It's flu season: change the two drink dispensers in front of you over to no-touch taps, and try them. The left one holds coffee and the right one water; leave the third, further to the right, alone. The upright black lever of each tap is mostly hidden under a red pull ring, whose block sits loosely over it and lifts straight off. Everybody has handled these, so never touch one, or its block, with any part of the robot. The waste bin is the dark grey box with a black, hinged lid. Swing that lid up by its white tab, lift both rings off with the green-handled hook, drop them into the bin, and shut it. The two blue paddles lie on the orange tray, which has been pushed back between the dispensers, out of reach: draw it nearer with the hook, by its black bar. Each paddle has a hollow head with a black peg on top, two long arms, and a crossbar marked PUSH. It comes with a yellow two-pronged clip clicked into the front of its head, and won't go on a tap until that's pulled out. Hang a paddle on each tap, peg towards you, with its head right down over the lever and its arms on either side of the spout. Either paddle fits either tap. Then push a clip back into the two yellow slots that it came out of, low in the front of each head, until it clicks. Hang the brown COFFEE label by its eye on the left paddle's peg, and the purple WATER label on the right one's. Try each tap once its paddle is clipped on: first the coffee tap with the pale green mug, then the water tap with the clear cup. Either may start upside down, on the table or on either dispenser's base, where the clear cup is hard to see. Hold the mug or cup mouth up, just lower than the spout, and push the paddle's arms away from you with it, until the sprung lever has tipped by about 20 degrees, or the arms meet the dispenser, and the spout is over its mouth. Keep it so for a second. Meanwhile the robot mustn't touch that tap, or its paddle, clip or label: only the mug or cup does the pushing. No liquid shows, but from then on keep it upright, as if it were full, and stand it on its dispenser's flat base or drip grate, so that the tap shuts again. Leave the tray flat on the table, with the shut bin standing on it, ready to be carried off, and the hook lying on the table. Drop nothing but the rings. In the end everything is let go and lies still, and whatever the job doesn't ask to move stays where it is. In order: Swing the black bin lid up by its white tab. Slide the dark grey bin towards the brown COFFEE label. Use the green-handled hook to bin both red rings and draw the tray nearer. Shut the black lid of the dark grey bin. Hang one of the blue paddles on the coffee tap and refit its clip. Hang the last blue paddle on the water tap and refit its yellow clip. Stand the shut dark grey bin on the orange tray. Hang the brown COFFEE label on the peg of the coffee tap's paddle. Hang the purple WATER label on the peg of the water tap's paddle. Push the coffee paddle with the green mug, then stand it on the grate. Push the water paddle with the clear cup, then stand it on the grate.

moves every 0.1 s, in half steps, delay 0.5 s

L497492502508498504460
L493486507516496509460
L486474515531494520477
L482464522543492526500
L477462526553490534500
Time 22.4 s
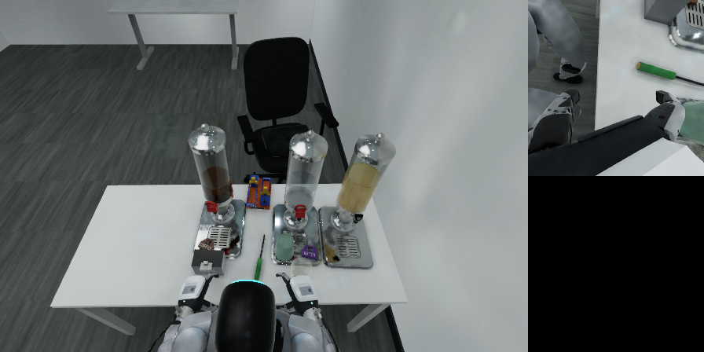C550 R518755329442578521498473596096e545713247 L458760332567573518488487598096e444713250

L475464527558490538500
L471476525558488542500
L472480527560488544500
L474490525558488542500
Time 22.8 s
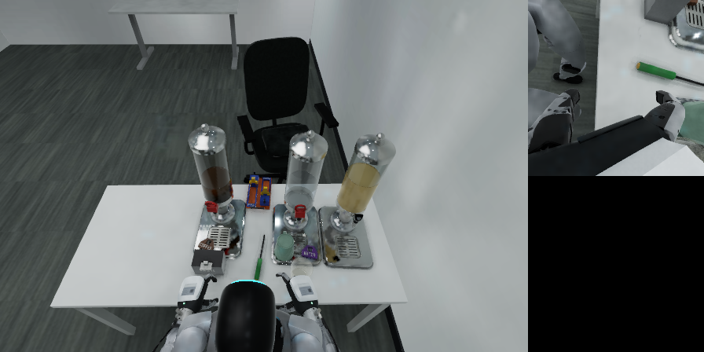C550 R518755329442578521498473596096e545713247 L456758333561574528485475596055e447713249

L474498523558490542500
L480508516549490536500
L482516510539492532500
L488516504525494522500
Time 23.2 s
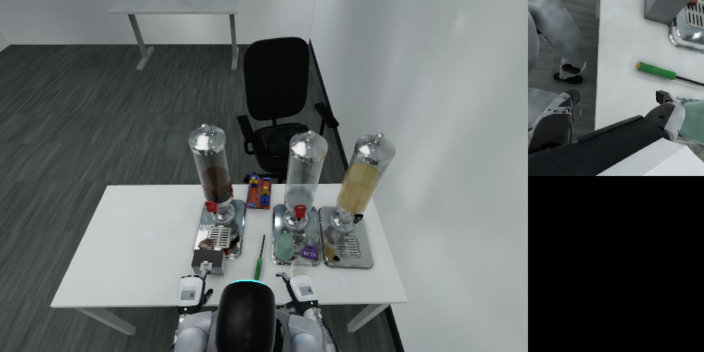C550 R518755329442578521498473596096e545713247 L451751338541570559487441579054e453716250

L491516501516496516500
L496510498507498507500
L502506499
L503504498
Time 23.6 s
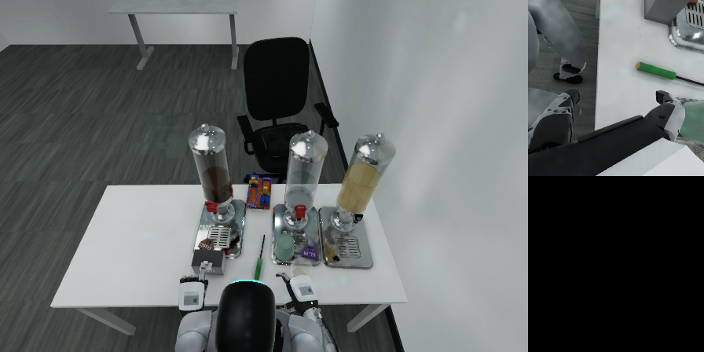C550 R518755329442578521498473596096e545713247 L447749343523551583499415553054e455724258

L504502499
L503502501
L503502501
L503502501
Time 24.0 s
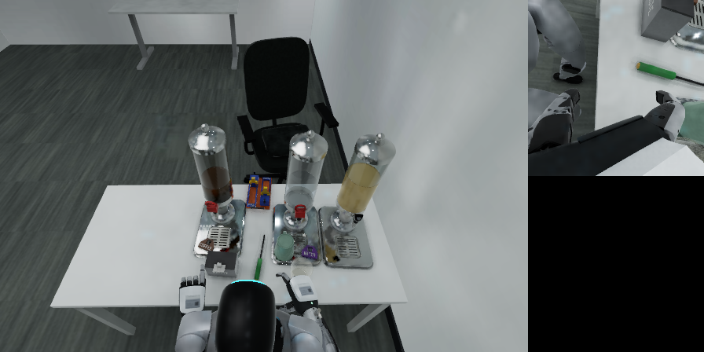C550 R518755329442578521498473596096e545713247 L446751344516544588504410544054e455728264

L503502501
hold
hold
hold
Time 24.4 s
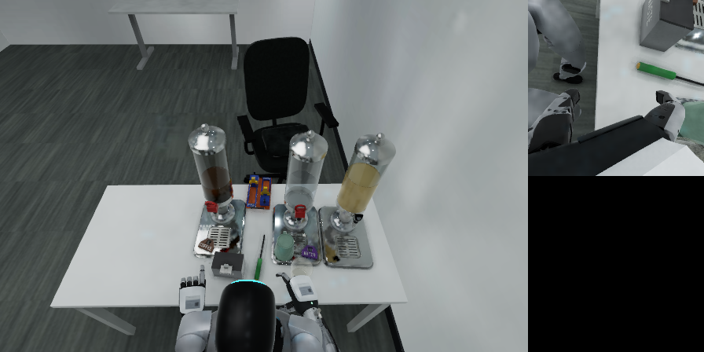C550 R518755329442578521498473596096e545713247 L446751343516544588504410544054e455728264

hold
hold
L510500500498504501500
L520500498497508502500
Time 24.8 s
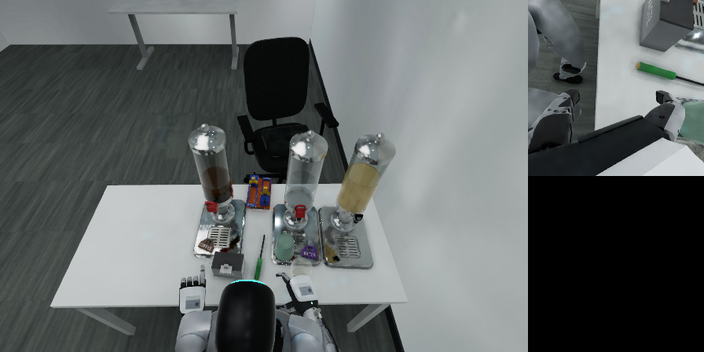C550 R518755329442578521498473596096e545713247 L446752343516545588504411544054e455728264

L540500499495516503500
L554498497492520503500
L569498498489528502500e481486479
L578498497488530504500e474484479
L572498499489528502500
L560494500492520498500
L542496500494516499500
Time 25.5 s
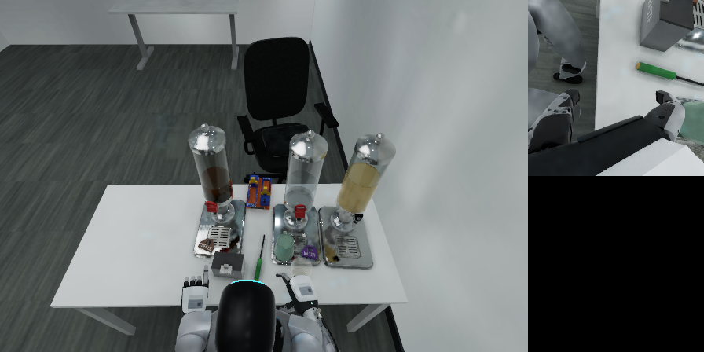C550 R518755329442578521498473596096e545713247 L450752343521546586508411546054e454727263

L533498499496512501500
L519498499497506499500
L509498499e487496499
Le487496499
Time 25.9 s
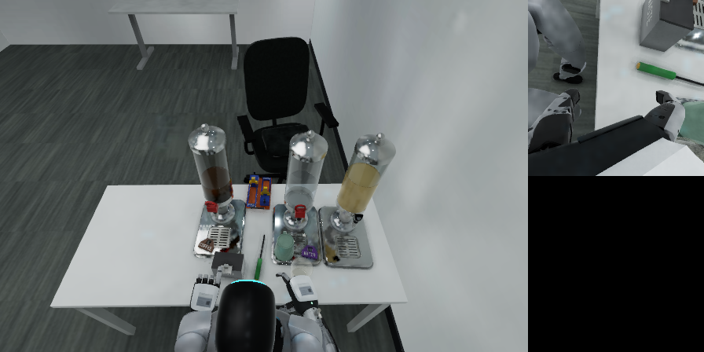C550 R518755329442578521498473596096e545713247 L462752342534553578519415549054e451725261

hold
hold
hold
hold
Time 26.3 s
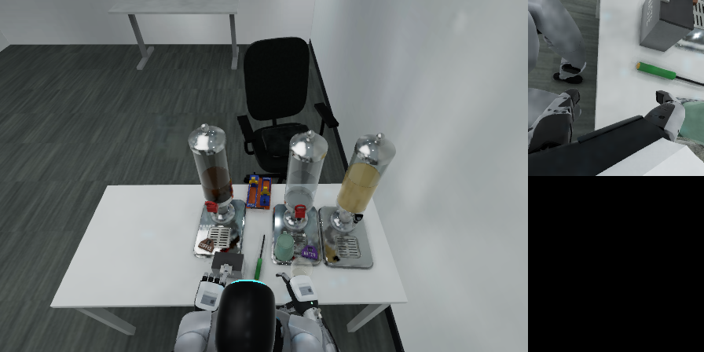C550 R518755329442578521498473596096e545713247 L467752342538555574523416550054e450724260

hold
hold
hold
hold
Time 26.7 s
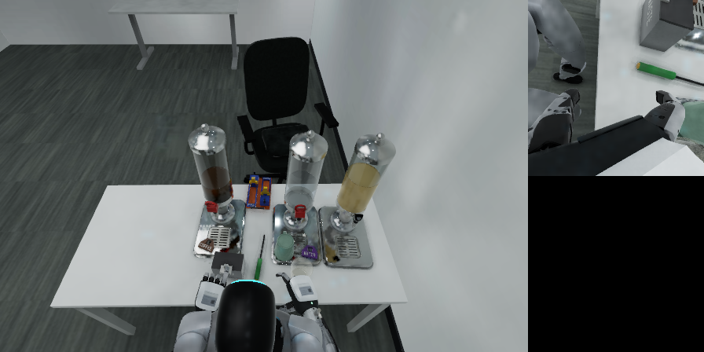C550 R518755329442578521498473596096e545713247 L467752342539555574523416550054e449724260

L501498516
L501498533
L502498545500498500500
L502500545
L500490529493498500500
L499478516489498502500
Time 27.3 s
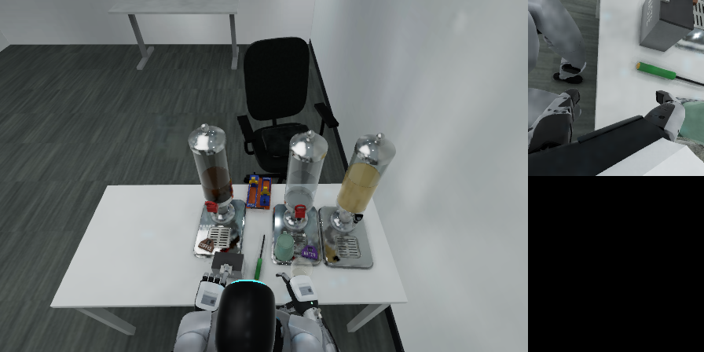C550 R518755329442578521498473596096e545713247 L467752342538555574522417550054e449724260

L502462511489500505500e474480479
L505456514489500505500e470480484
L506458515489500505500
L505456518488498504500
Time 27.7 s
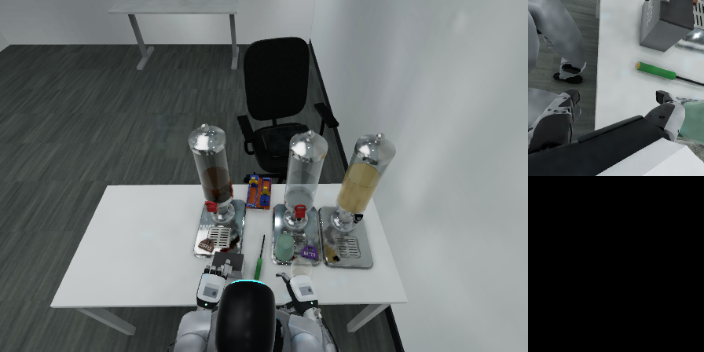C550 R518755329442578521498473596096e545713247 L467752349538555574522417551053e448726263

L504458519487500506500
L504460519487500506500
L503462522488500508500
L503464525488500508500
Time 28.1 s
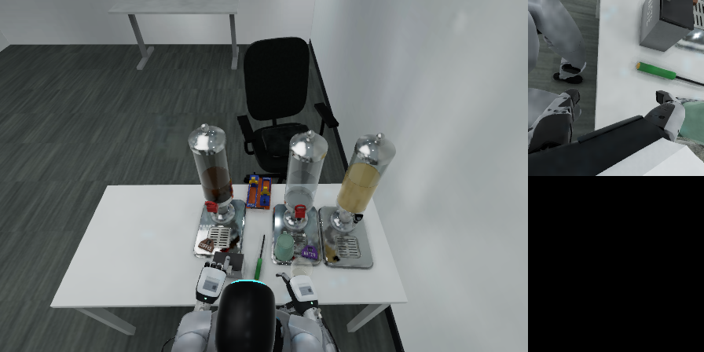C550 R518755329442578521498473596096e545713247 L467748351536564568525423559053e445723261

L503466525488500508500
L501466526490500507500
L501468526490500507500
L500470529488500508500
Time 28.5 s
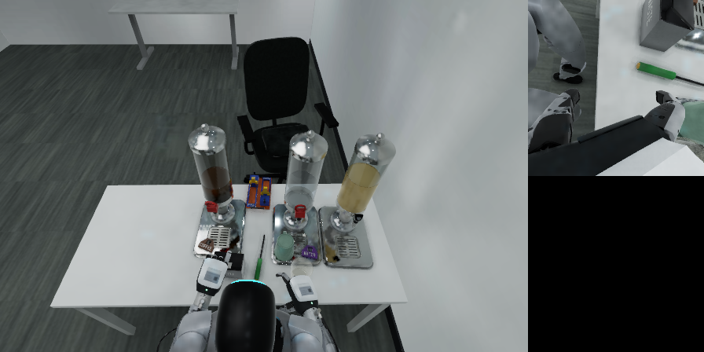C550 R518755329442578521498473596096e545713247 L468743353533571562527430566053e442721260

L502472530488500508500
L500474532488500508500
L500478532488500508500
L498480533487498509500
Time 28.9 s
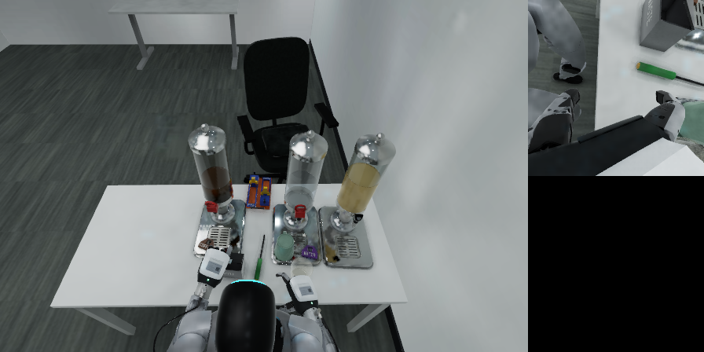C550 R517755329442578521498473596096e545713247 L469739357530578555530438572053e439722263

L498480536487498509500
L497482538487498509500
L497488541484498511500
L496494547481498511500
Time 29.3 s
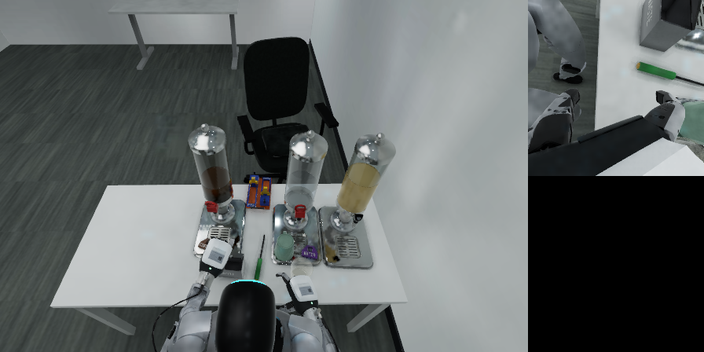C550 R517755329442578521498473596096e545713247 L470737361528583548533445577053e437723269

L495502549477498513500
L494508551477496513500
L490466524484496509500
L487424495493496505500
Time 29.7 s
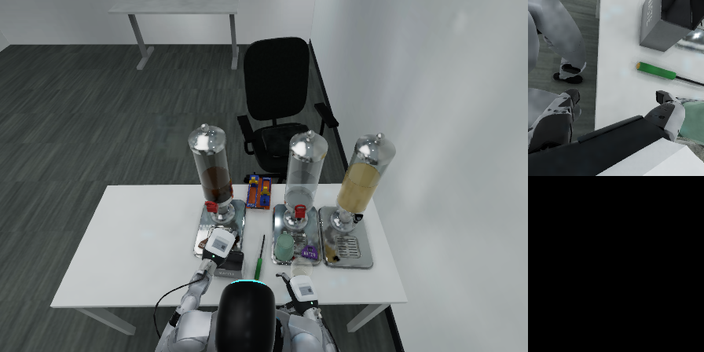C550 R517755329442578521498473596096e545713247 L471734368523589539536455582053e435725282

L488424489
L490446500506496498500
L488474508506494498500
L486478512507494500500
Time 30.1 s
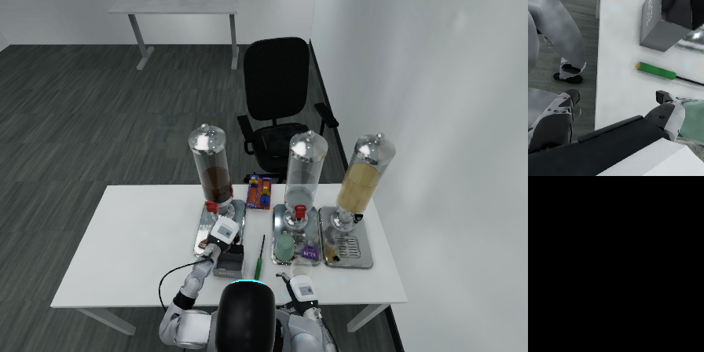C550 R517755329442578521498473596096e545713247 L473734375517595526539469587053e434724296

L487476514510496500500
L486478515508496502500
L489482512507496500500
L494488509
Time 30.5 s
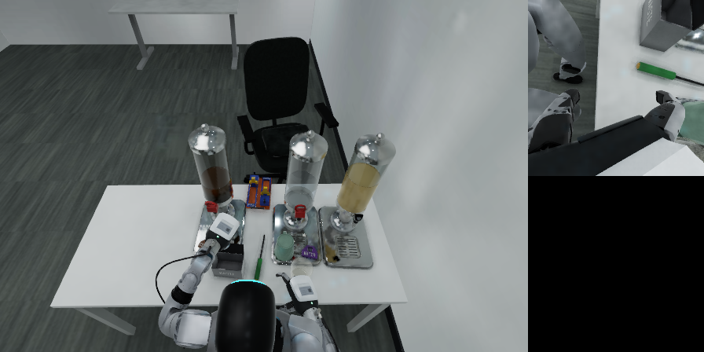C550 R517755329442578521498473596096e545713247 L473727373517596522541473587053e433722301

L496494505
hold
hold
hold
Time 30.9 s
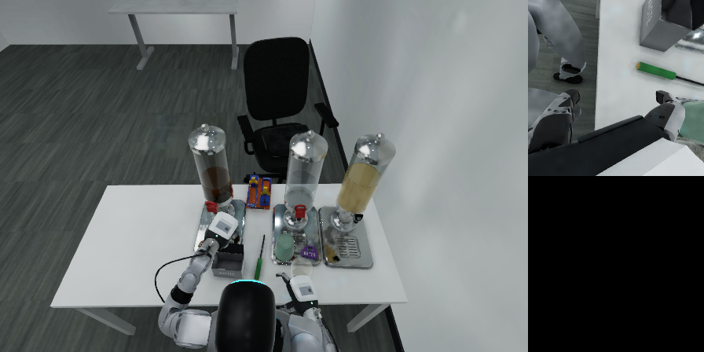C550 R517755329442578521498473596096e545713247 L472726373517596524539472587053e433722301

hold
L502506489498498497484
L505512475495496493484
L499526452490490490495
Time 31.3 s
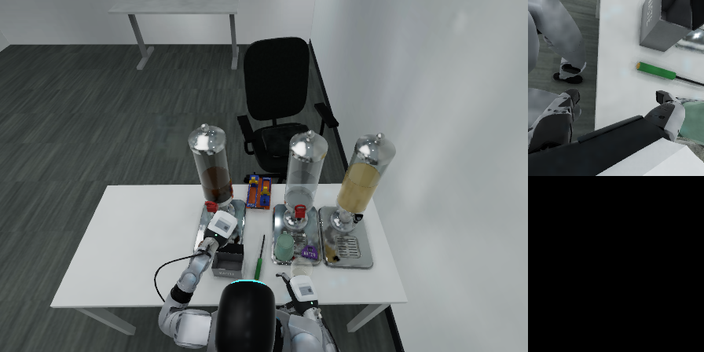C550 R517755329442578521498473596096e545713247 L471725374516595525539470587053e433721301

L493536437486484487500
L477550431481478486500
L466556433479476488500
L464570440479478488500
L468576447483480485500
L485566457488484486500
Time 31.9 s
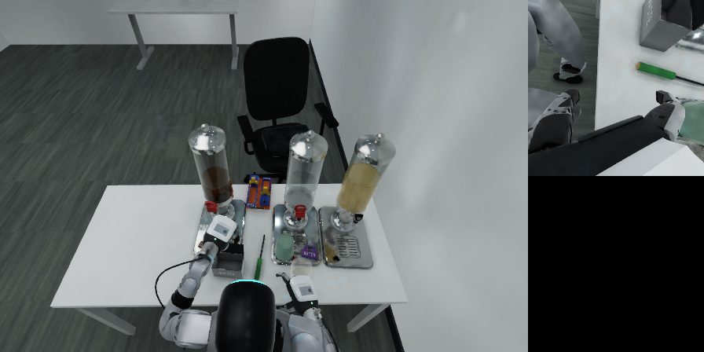C550 R517755329442578521498473596096e545713247 L471728369520596522533473590036e434724296

L498558462490488490500
L510542472494492495500
L516534474495498496500e530506470
L516518484
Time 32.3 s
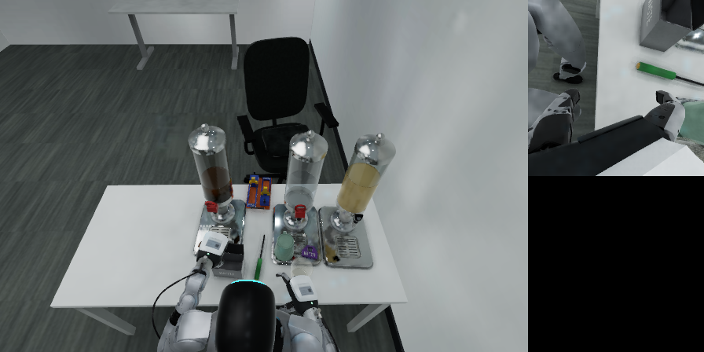C550 R517755329442578521498473596096e545713247 L465740358525596512517484597036e436726282

L511510488
L507504493
L509504492
L510506490
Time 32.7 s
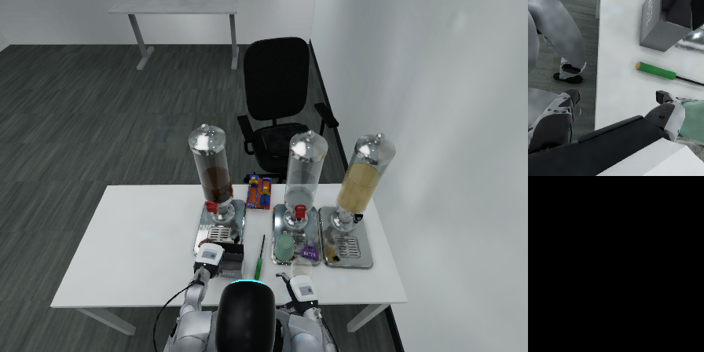C550 R517755329442578521498473596096e545713247 L462749353529595509508488599036e439726272

L512504489
L512504492
L509500496
L506498498
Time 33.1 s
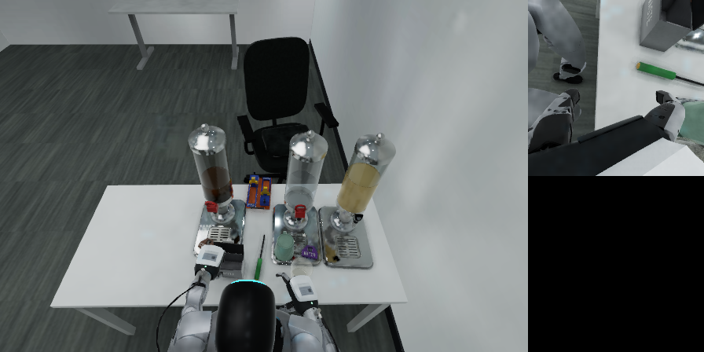C550 R517755329442578521498473596096e545713247 L463750352530595510506488599036e442727270

hold
hold
hold
hold
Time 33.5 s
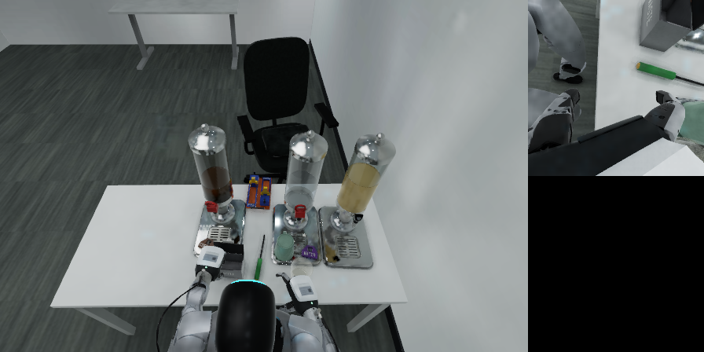C550 R517755329442578521498473596096e545713247 L464751351530595508507489599036e442726270

hold
L504518499
L508530502
L507536503
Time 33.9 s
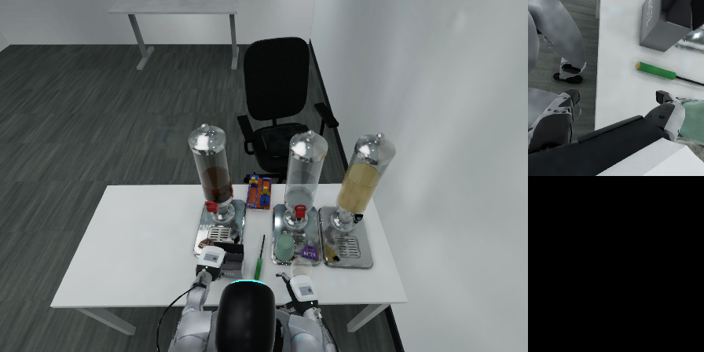C550 R517755329442578521498473596096e545713247 L464751351530595508508489599036e442726270

L504534502
L506528501
L506524501
L504522502
L503520501
L503520501
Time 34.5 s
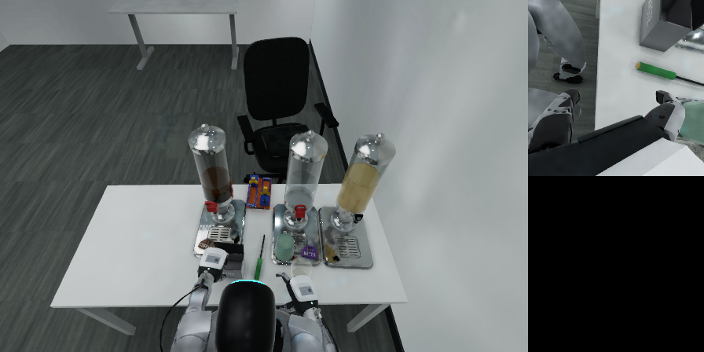C550 R517755329442578521498473596096e545713247 L466755351531595508508489599036e443727269

L503514501
L503512501
L502510499
L500506500
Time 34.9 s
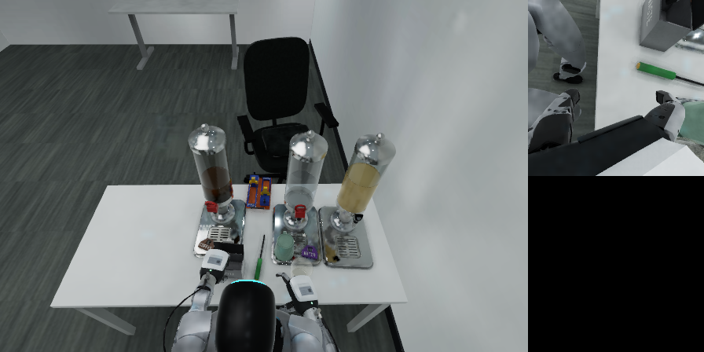C550 R517755329442578521498473596096e545713247 L467758351531595508508489599036e445727269

L500504500
hold
hold
L500502500498500501466
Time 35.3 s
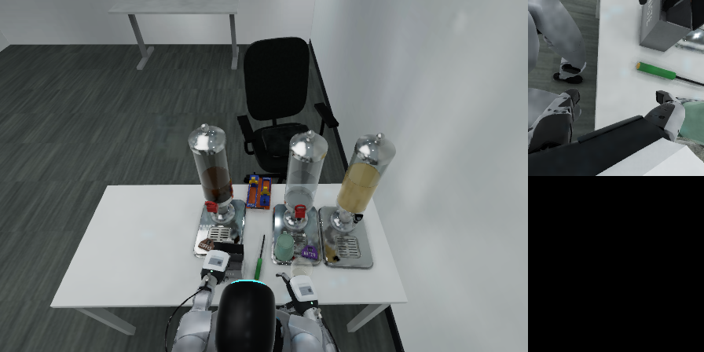C550 R517755329442578521498473596096e545713247 L467760351531595508508489599036e445727268

L500502500498500501466
L501502502498500501492
hold
hold
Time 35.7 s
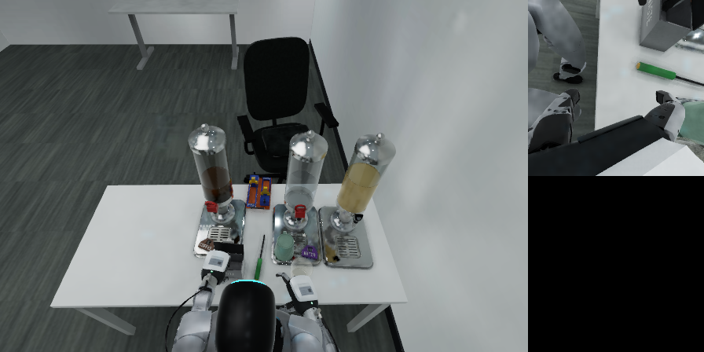C550 R517755329442578521498473596096e545713247 L467760351531595508508489599036e445727268

hold
L497492499
L496484498
L472486498
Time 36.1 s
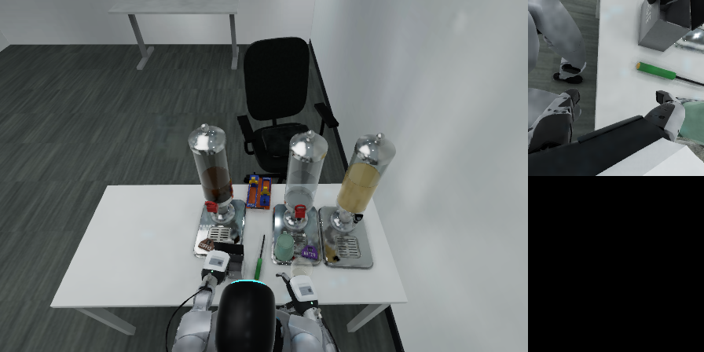C550 R517755329442578521498473596096e545713247 L467761351530595508508489599002e445727268

L450488501502498499500
L437490504
L441490507505494497500
L450490508506496498500
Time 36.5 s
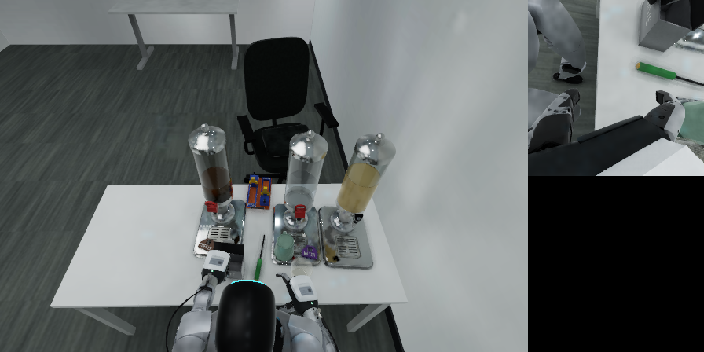C550 R517755329442578521498473596096e545713247 L467761351530595507508490599002e445727269

L457492508504496499500
L465492509
L470494509
L471494508
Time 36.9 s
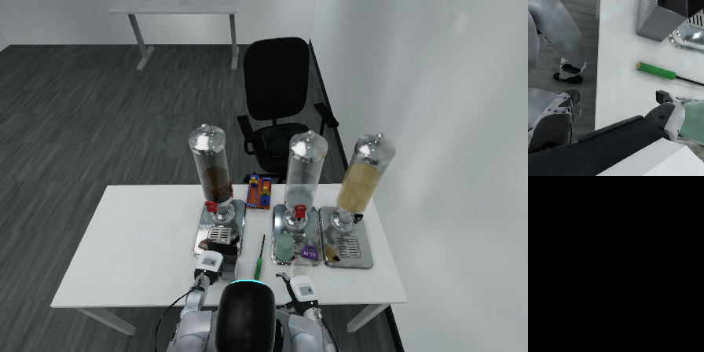C550 R517755329442578521498473596096e545713247 L460760350529596506508492599003e440725268

L475494505
L476498504
L476500504
L475502505
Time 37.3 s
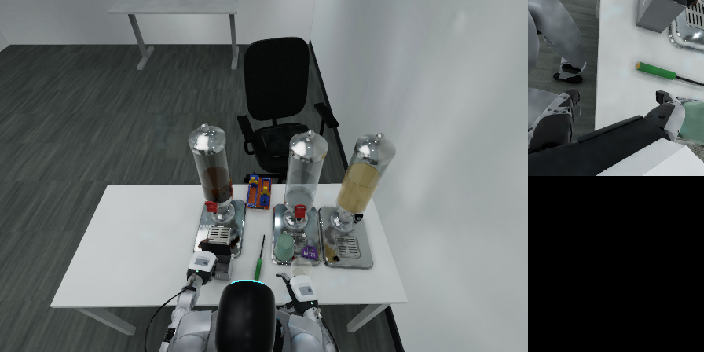C550 R517755329442578521498473596096e545713247 L454760350529595506507491599003e437723267

L478502503
L482502503
L484500501
L486500500
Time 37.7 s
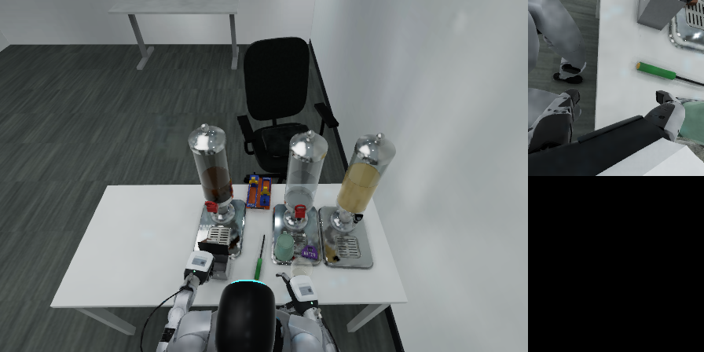C550 R517755329442578521498473596096e545713247 L452761351530595507507490599003e436722267

L486500500
L486500500
L487500499
L490500500
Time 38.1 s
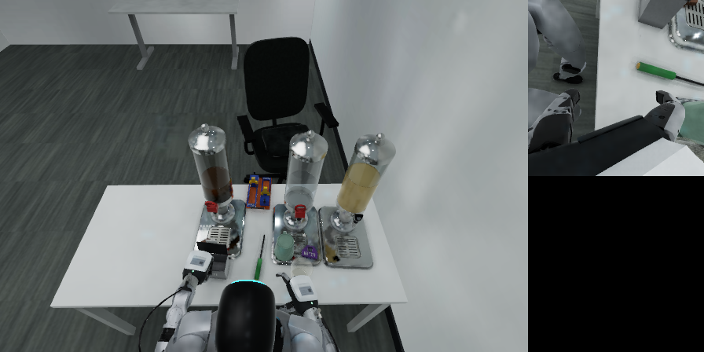C550 R517755329442578521498473596096e545713247 L451761351530595508508489599003e435722267

L494500499
hold
hold
hold
R498494501504496495460 L497500499500498500536
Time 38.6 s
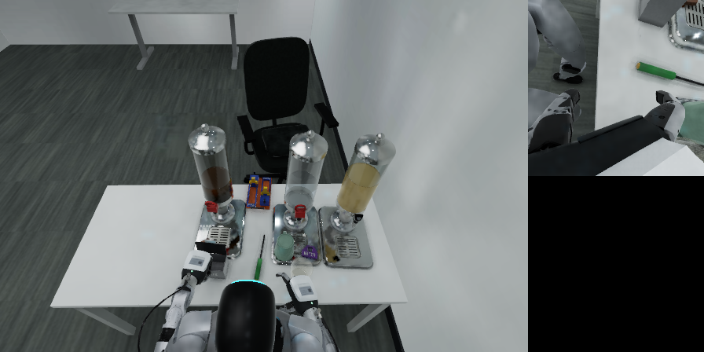C550 R517755329442578521498473596096e545713247 L449761351530595508507489599003e435721267

R496488505506492488460 L499500498500498500536
R488480511513484476467 L500500500500500500523
R484474516519478468488 L507498503502502499506
R475480527523472460495 L508496504
R466486536528468456500 L505498504
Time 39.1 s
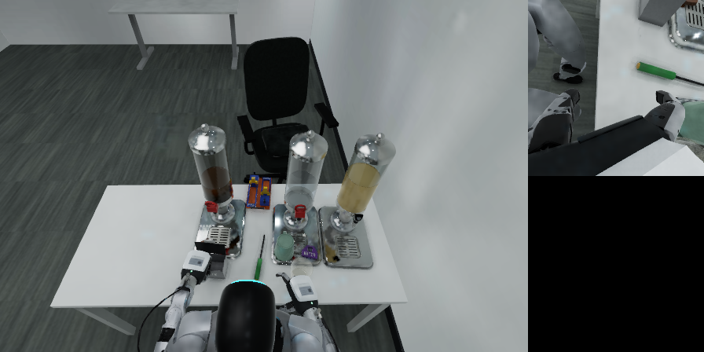C550 R517755329442578521498473596086e546713247 L449761351530595508506489599007e435721267

R455502543528466456500 L498476501
R447516544528466456500 L493456497
R444528546528466456500 L480434482502498496500
R445540543528466456500 L472426470506494491500
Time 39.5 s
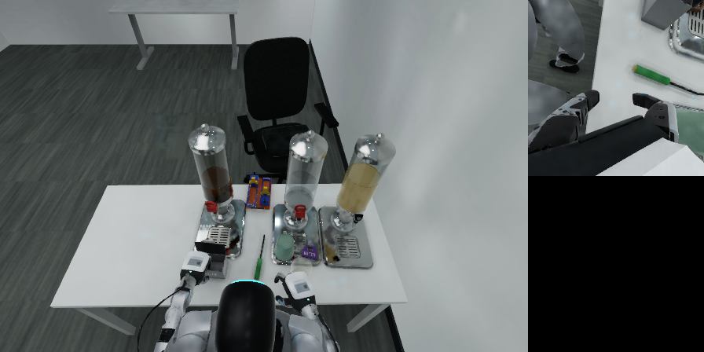C550 R515752331450584522485467593042e547715249 L448761351529595508505490599030e435721267

R448544541528466456500 L461454437507486485500
R451544539528466456500 L458484415509480482500
R458542534530468455500 L458514405509476482500
R466538531530470455500 L461526408509478484500
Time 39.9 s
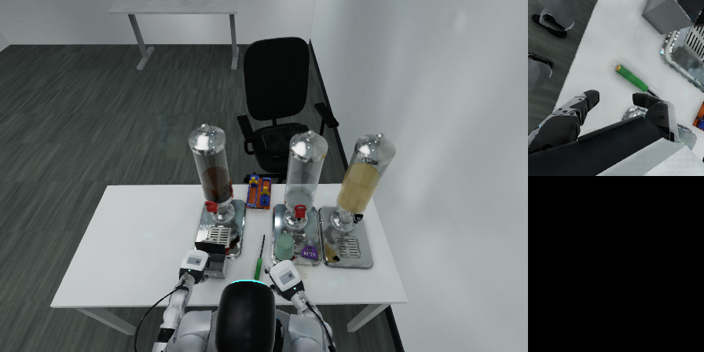C550 R508751340466589530458457580042e548721258 L447757350529595508505490599030e434720266

R474532525530472452500e536494563 L464546409504478485500
R481526525533472453500e564474582 L467558406500478486500
R487524516531474457500 L471572406498476487500
R490522510529480461500 L478582401494476487500
